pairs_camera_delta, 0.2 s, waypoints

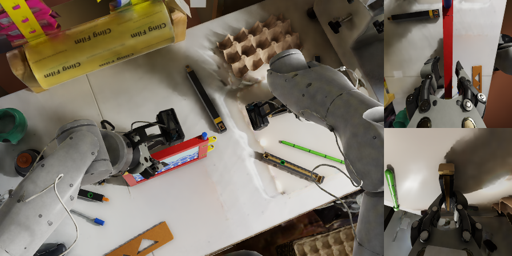R 273 -59 1121, 25 21 95, -30 -91 28, 19. L -73 63 937, 46 8 88, 38 89 -27, 34. Camera 1063, 0 -30 -95

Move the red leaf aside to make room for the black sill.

R: position x=+0 y=+0 z=+0 rotation rx=-0.1 ry=+0.0 rz=+0.0 grip=-16 | L: position x=+5 y=-1 z=+1 rotation rx=-0.1 ry=+0.0 rz=-0.1 grip=+1
